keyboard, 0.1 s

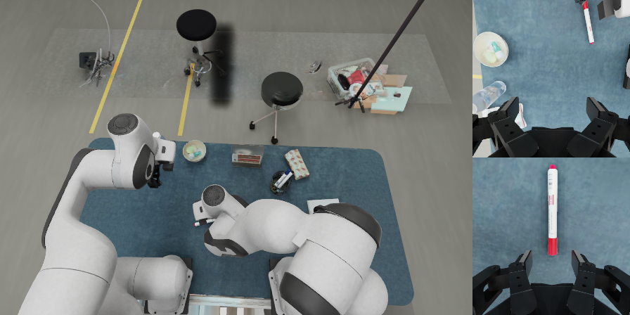R -67 1054 190, 0 100 0, -25 0 97, 50. L -269 816 300, -2 100 1, -2 1 -100, 85. Camera 1138, 0 92 40, 100 0 0

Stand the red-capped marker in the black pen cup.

R> f1
